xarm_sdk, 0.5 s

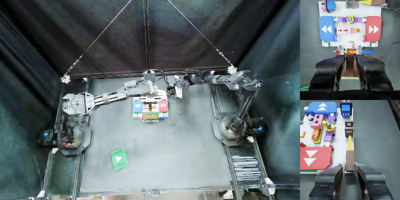R 256 -107 44, 2 70 -71, 100 -4 0, 16. L 124 3 193, 18 0 -98, -3 -100 0, 16. Camera -269 8 1036, 44 -1 -90, -5 -100 -2
right.set_servo_cartesian([256.1, -107.3, 44.1, -179.9, -44.8, 87.9])
right.set_gripper_position(211)
left.set_servo_cartesian([124.2, 2.8, 192.9, -179.8, -10.6, -1.7])
left.set_gripper_position(206)

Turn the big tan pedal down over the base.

right.set_servo_cartesian([256.2, -107.4, 44.1, -179.9, -44.7, 87.8])
right.set_gripper_position(0)
left.set_servo_cartesian([189.7, -0.6, 170.3, -181.1, -9.5, -0.8])
left.set_gripper_position(0)
